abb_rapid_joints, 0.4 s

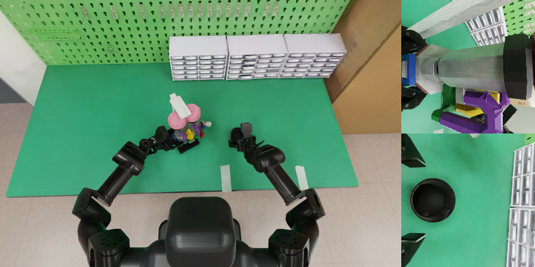R joints -31 -35 45 -80 -61 36 -22, 600 -211 51, 70 14 -70, 19 -98 0, 104. L joints -33 38 -50 -78 34 9 -29, 574 94 129, 50 -77 -41, -86 -51 -8, 56. Camera 28 -7 1248, 45 0 -89, 0 -100 0
T_ROB_R: MoveAbsJ [-31.2,-34.7,44.8,-80.5,-60.6,36.3,-21.6], vmax, fine, tool0;
T_ROB_R: g_MoveTo 104.0;
T_ROB_L: MoveAbsJ [-32.9,38.3,-50.3,-77.9,33.6,8.7,-29.3], vmax, fine, tool0;
T_ROB_L: g_MoveTo 55.9;

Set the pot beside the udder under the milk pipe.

T_ROB_R: MoveAbsJ [-32.5,-32.5,45.8,-75.9,-58.5,34.9,-19.4], vmax, fine, tool0;
T_ROB_R: g_MoveTo 104.2;
T_ROB_L: g_MoveTo 42.9;
